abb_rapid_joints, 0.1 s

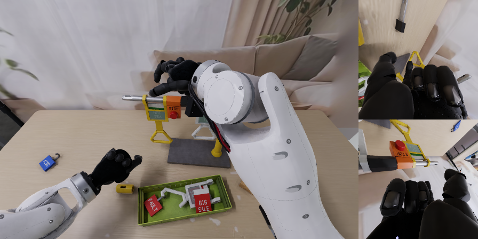R joints -61 -85 67 -106 -57 21 47, 534 51 361, 8 86 -50, -100 9 0, 43, tips -22 -122 204, -1 -180 209, -4 -123 119, -5 -129 104, 21 -117 96. L joints 61 -28 -15 -101 83 22 14, 452 167 105, 41 -20 -89, 71 -55 44, 38, tips -22 134 204, 0 175 196, -4 127 108, 4 136 94, 15 128 80. Camera 162 -9 622, 70 1 -72, 0 -100 -1
T_ROB_R: MoveAbsJ [-60.9,-84.7,66.9,-106.4,-56.5,20.5,46.8], vmax, fine, tool0;
T_ROB_R: g_MoveTo 43.2;
T_ROB_R: Set_thumb [-22.1,-122.0,203.6];
T_ROB_R: Set_index [-1.1,-179.6,208.8];
T_ROB_R: Set_middle [-3.7,-123.1,119.4];
T_ROB_R: Set_ring [-4.7,-128.8,103.8];
T_ROB_R: Set_little [20.5,-117.4,96.4];
T_ROB_L: MoveAbsJ [61.2,-27.8,-15.4,-100.6,83.4,21.6,14.3], vmax, fine, tool0;
T_ROB_L: g_MoveTo 37.6;
T_ROB_L: Set_thumb [-22.1,134.3,204.5];
T_ROB_L: Set_index [0.1,174.8,196.0];
T_ROB_L: Set_middle [-4.0,127.4,107.6];
T_ROB_L: Set_ring [4.3,136.1,94.0];
T_ROB_L: Set_little [14.8,127.9,80.1];

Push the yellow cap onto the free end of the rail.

T_ROB_R: g_MoveTo 46.4;
T_ROB_R: Set_thumb [-21.9,-122.1,203.6];
T_ROB_R: Set_index [-1.0,-179.4,208.7];
T_ROB_R: Set_little [20.6,-117.4,96.4];
T_ROB_L: MoveAbsJ [63.8,-24.9,-18.0,-100.3,66.6,16.6,17.8], vmax, fine, tool0;
T_ROB_L: g_MoveTo 41.6;
T_ROB_L: Set_thumb [-21.9,134.4,204.4];
T_ROB_L: Set_index [0.2,174.7,195.9];
